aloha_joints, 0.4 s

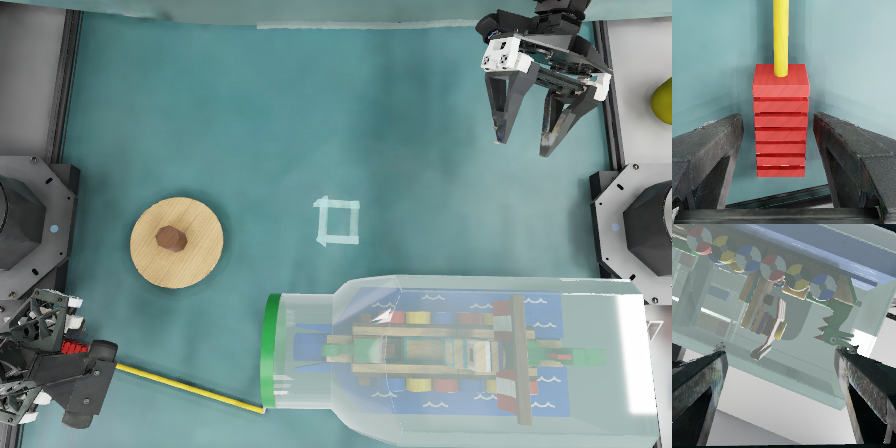R joints -54 10 32 45 99 10, 90 -225 157, -89 23 -40, -7 -92 -39, 60. L joints -57 -6 61 0 35 -42, -167 363 13, 0 1 -100, -96 27 1, 37. Camera -126 4 667, 21 -1 -98, 1 -100 1
[-1.002, -0.110, 1.071, 0.003, 0.612, -0.735, 0.57, -0.951, 0.178, 0.559, 0.791, 1.728, 0.177, 0.91]

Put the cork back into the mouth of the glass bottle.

[-0.997, -0.144, 1.056, -0.005, 0.661, -0.720, 0.58, -0.951, 0.178, 0.559, 0.791, 1.728, 0.177, 0.92]
